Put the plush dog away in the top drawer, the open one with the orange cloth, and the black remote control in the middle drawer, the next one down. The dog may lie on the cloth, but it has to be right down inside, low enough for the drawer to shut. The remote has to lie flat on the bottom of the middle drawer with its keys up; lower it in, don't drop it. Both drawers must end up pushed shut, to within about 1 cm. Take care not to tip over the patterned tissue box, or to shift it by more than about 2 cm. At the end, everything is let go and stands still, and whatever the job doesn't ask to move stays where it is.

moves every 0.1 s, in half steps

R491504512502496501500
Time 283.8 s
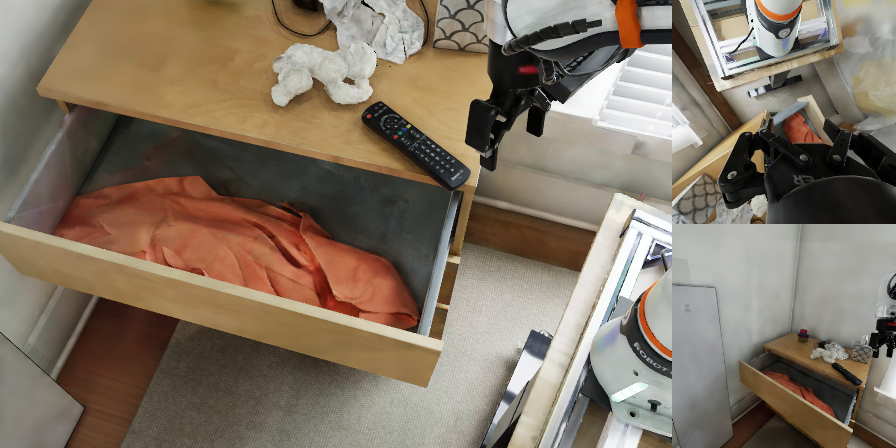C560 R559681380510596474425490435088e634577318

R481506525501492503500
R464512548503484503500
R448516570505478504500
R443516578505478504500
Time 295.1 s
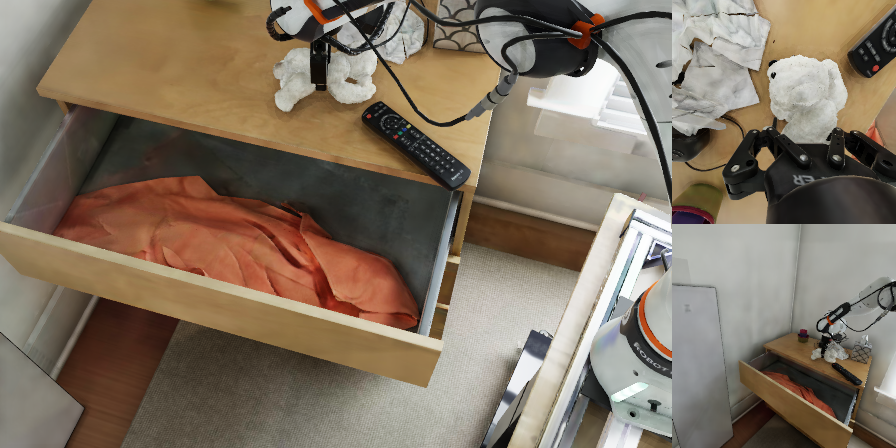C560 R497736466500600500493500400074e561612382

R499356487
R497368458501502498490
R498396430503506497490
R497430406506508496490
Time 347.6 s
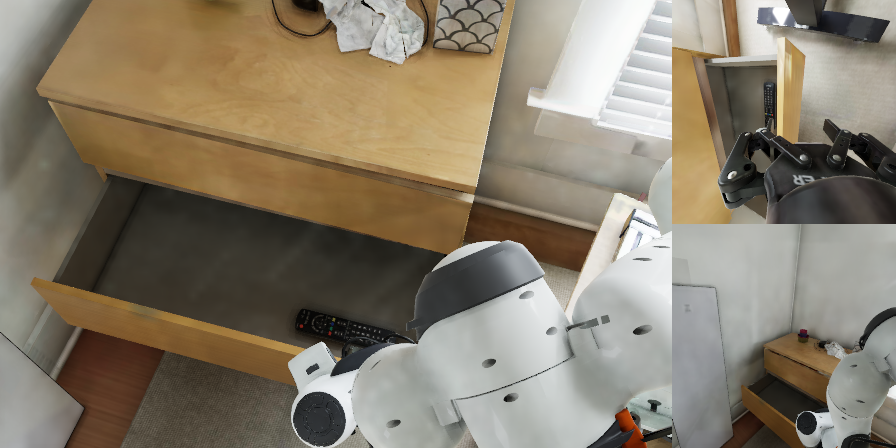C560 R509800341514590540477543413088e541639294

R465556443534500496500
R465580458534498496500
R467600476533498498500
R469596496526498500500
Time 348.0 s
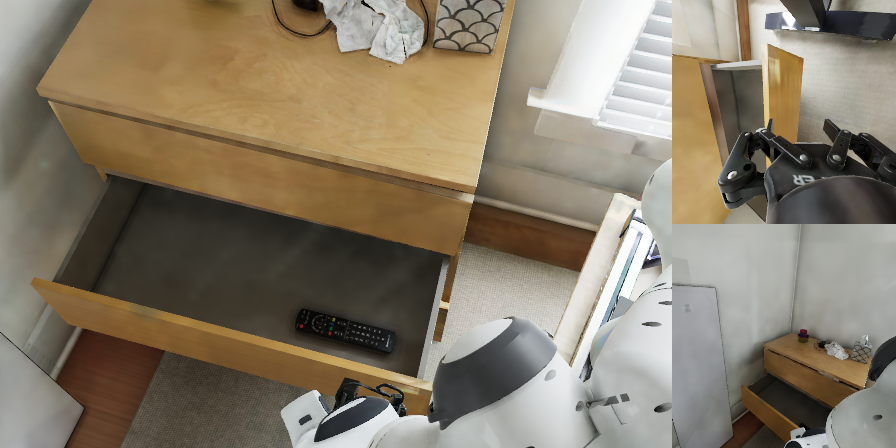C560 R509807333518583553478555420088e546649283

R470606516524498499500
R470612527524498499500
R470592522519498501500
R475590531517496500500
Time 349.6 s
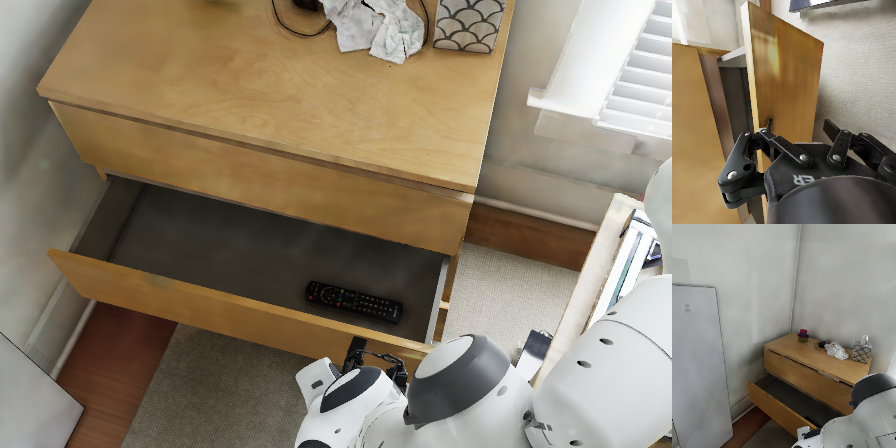C560 R515826365521571567480570432088e544675292

R517512597504496500500
R516512599
R518514604
R515514590504494501500
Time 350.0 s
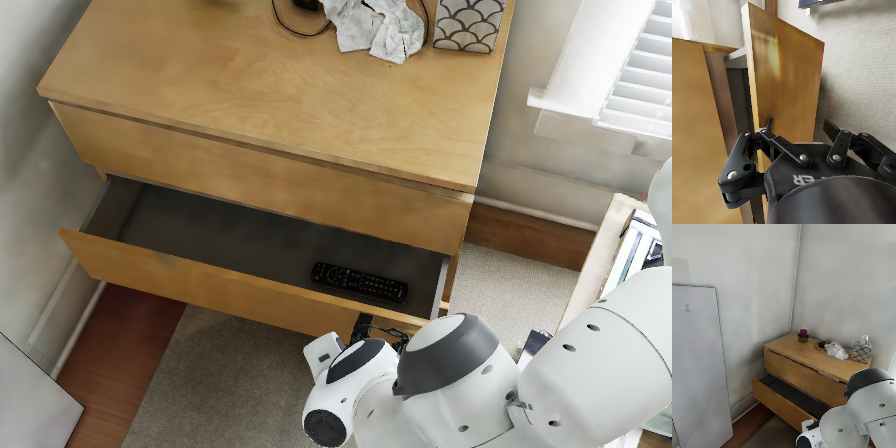C560 R518826377521570568480571433088e541676297

R517514597504494501500
R519514603504494500500e487530555
R521514608503494499500e483530564
R516514595
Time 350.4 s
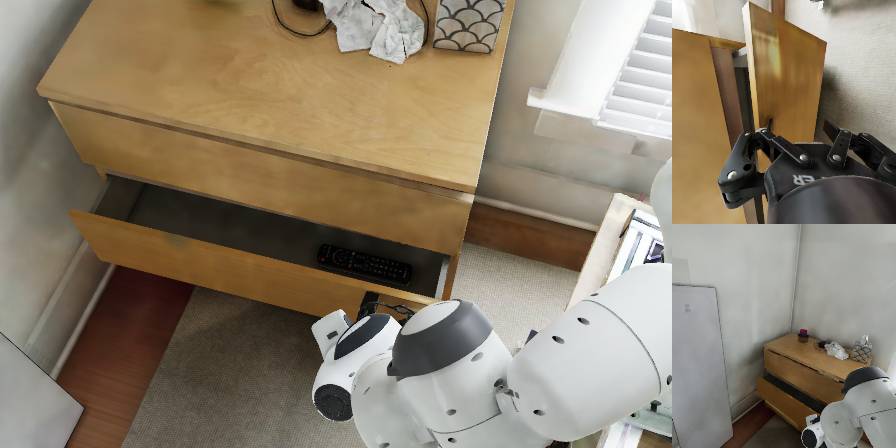C560 R521826389521569569481572434088e539679302

R518514600
R517514597502496501500
R515516590502494501500
R515516581502494501500
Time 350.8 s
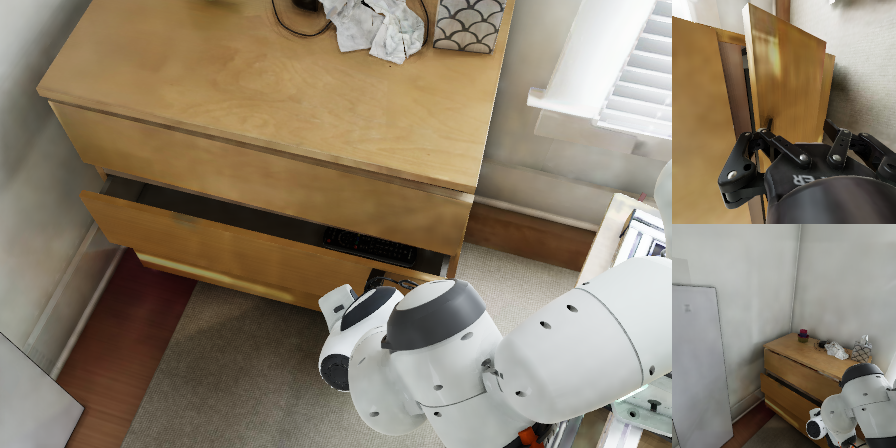C560 R524825400522569569480573434088e538681309

R510516562502492501500e497524546
R507518552501492498500e494520547
R503518546
R501520541
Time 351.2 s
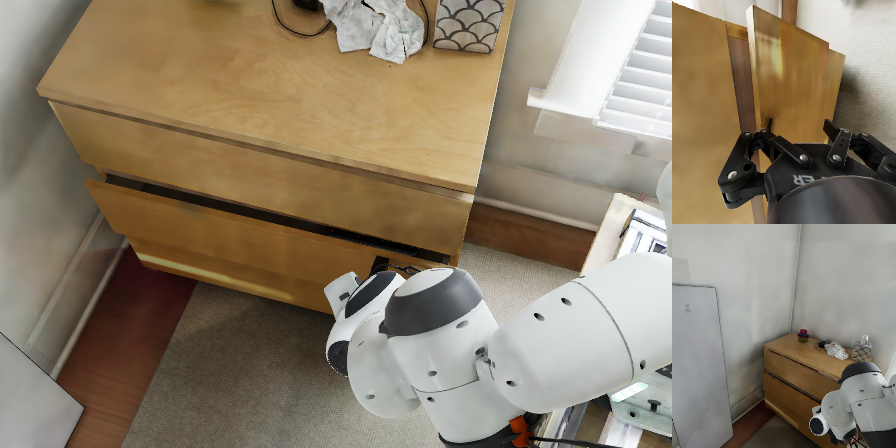C560 R527825406522568571481574435088e537682312

R500520539
R497520533
R497522533
R497522533e498518542
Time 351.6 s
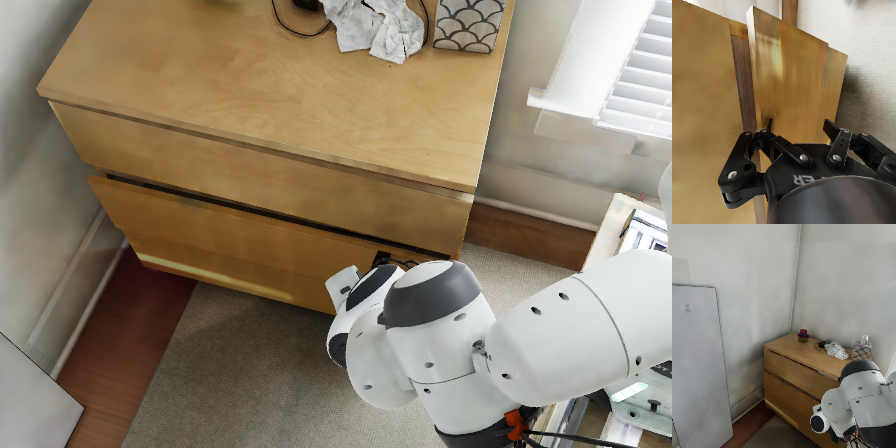C560 R527825409522568570481574435088e536682314

R498522536e497516546
R498522538
R497522533
R496520526
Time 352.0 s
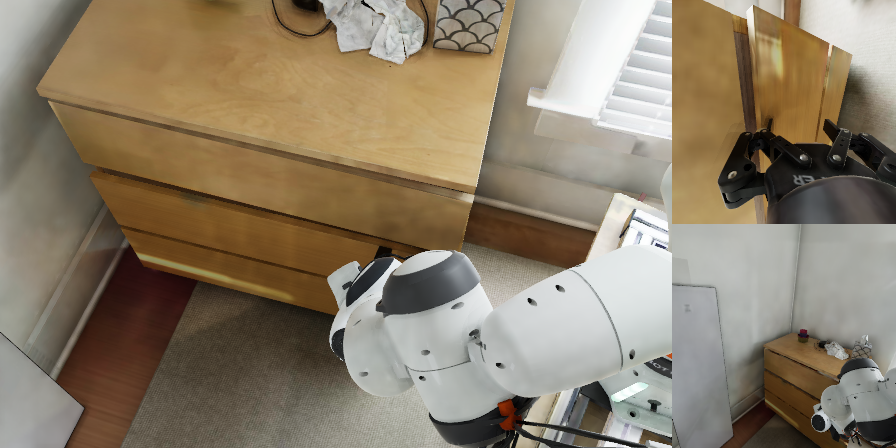C560 R528825412522567571482574435088e536682317

R493520519
R491520516
R491520516
R493520517
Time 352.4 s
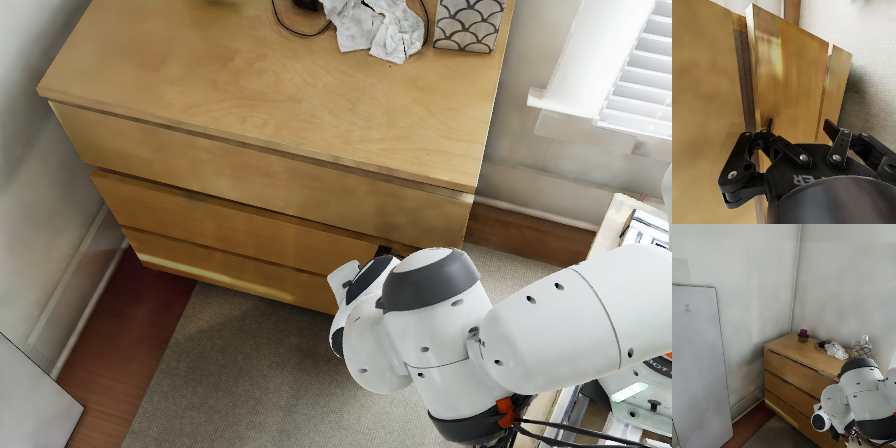C560 R528825412521568570482574435088e535682318

R494520515
R497516514
R501514513
R503510514
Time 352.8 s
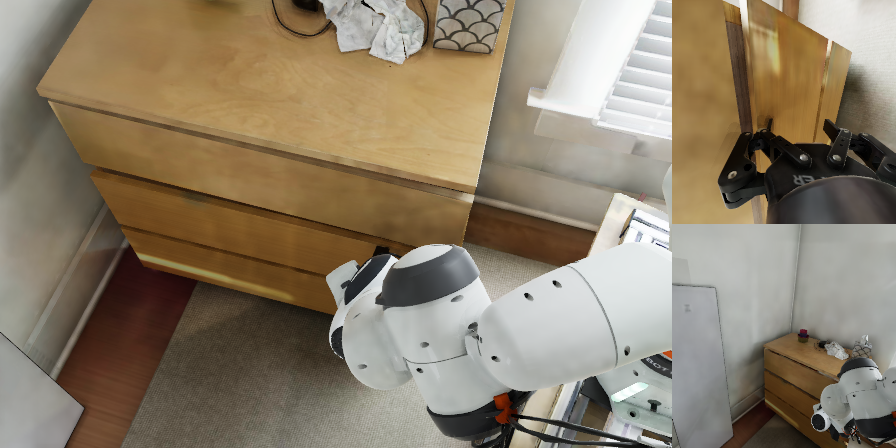C560 R527827412520569570482573434088e536683319

R504508512
R504506512
R506504513
R506504513
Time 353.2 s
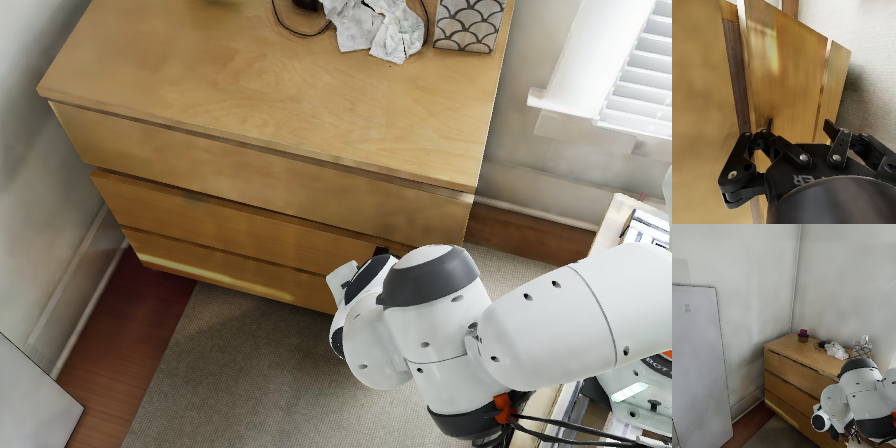C560 R526827412520569570482573434088e536683319

R506502513
R506502513
R506502513
R506502513
R506500513
R506500513
R503486499
R497470486
R490444461
R483416435
R478394409
R477380385e486360423
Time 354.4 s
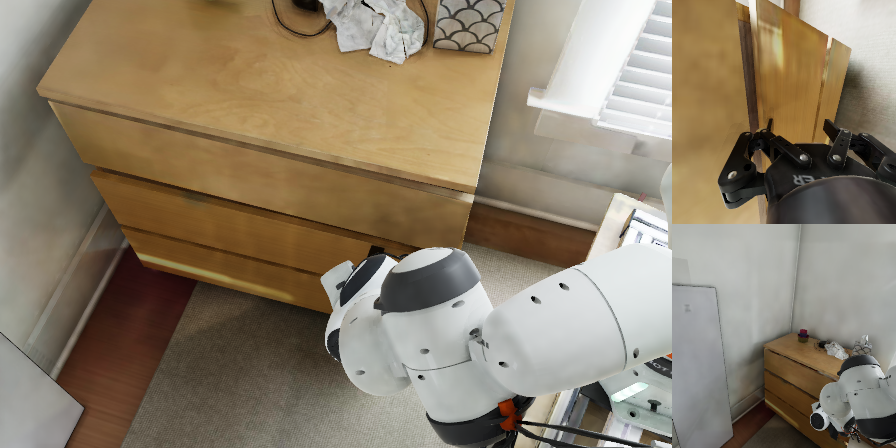C560 R523820409518568571482573434088e535677316

R490404401e489382437
R505432422
R518458445497506497500
R523476460497506497500
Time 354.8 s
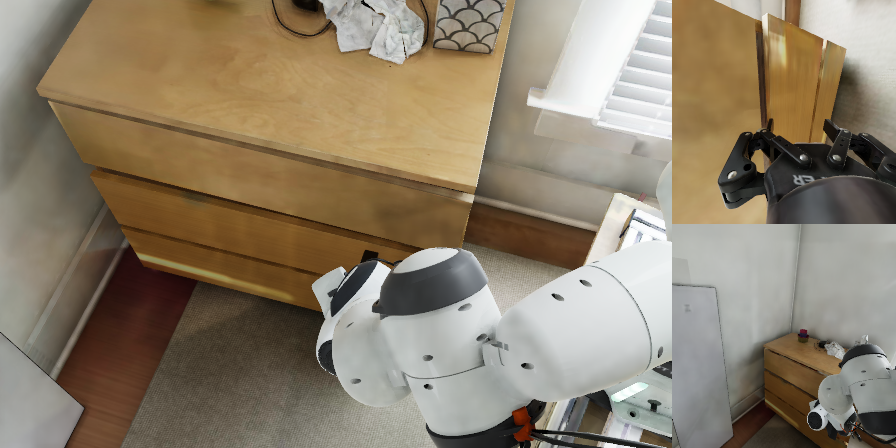C560 R520812402518568571482574435088e533668310

R521484463
R513488467
R504488474
R497490486
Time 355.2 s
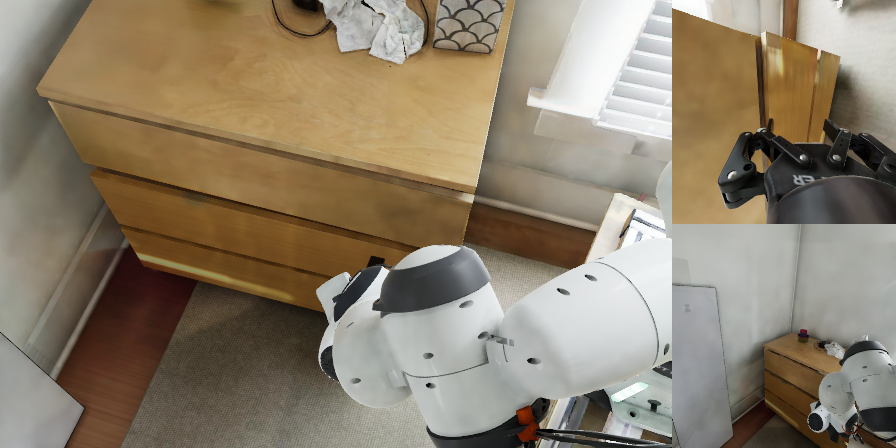C560 R523810398520568570482573434088e533664309

R497494497
hold
R500504506
R500504506
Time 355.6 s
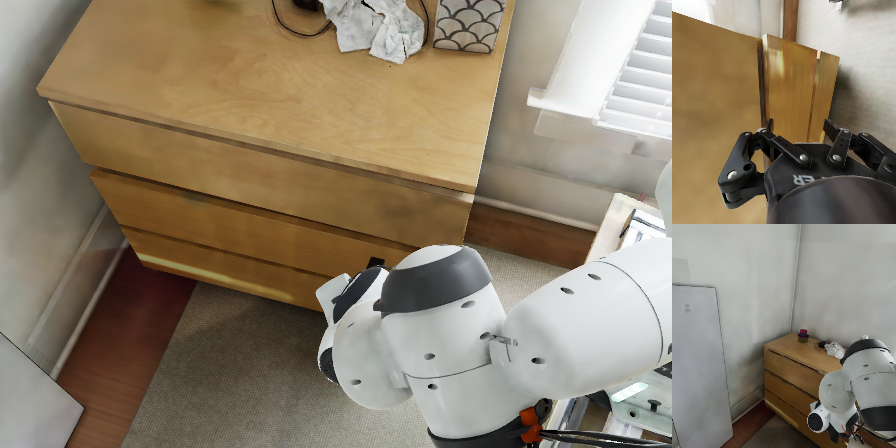C560 R523809397520568570482573434088e533663308

R498506506
R496506505
R498506506
R496506505
R496506505
R496506505
R496506505
R497506503
R495504502
R496504500
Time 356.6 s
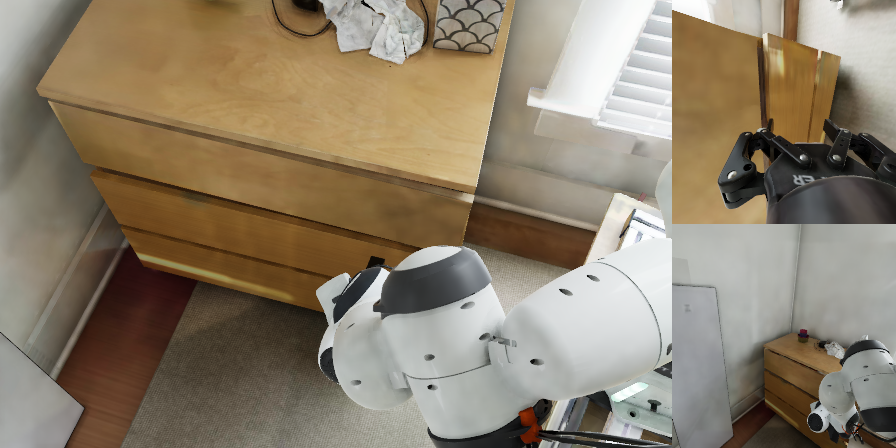C560 R523810398520568570482573434088e533664309

hold
hold
hold
hold
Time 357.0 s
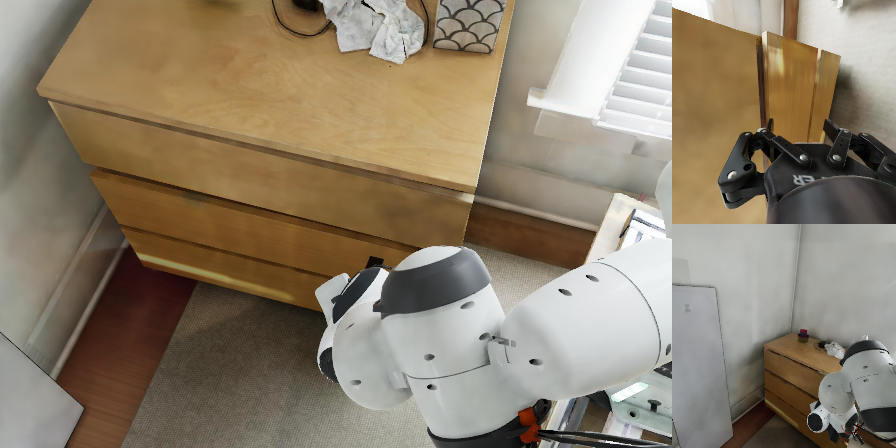C560 R522810398520568570482573434088e533664309

hold
hold
hold
hold
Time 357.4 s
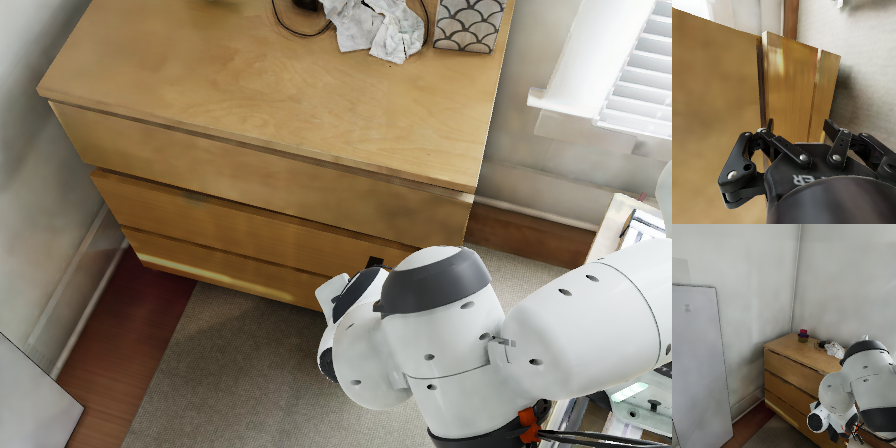C560 R522810398520568570482573434088e533664309

done
